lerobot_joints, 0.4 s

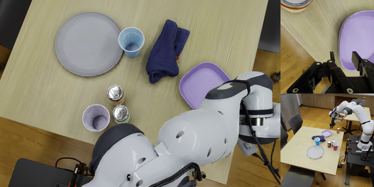R joints -20 46 -24 -97 48 128 -37, 536 -378 95, 19 28 -94, 55 76 34, 41. Camera 260 -123 1222, 22 6 -97, 26 -97 0
{"j1.pos": -20.0, "j2.pos": 45.7, "j3.pos": -24.0, "j4.pos": -96.6, "j5.pos": 48.1, "j6.pos": 127.9, "j7.pos": -37.1, "grip.pos": 46}

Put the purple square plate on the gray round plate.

{"j1.pos": -20.9, "j2.pos": 51.8, "j3.pos": -21.5, "j4.pos": -92.0, "j5.pos": 49.9, "j6.pos": 129.6, "j7.pos": -38.4, "grip.pos": 46}
